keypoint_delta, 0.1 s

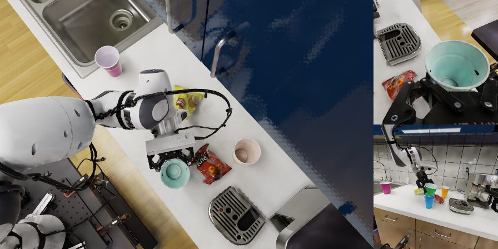R -39 887 78, 15 67 -72, -98 -2 -22, 80. Camera 1029, 0 96 26, 100 0 0

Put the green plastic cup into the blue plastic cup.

R505506500500501504510504503
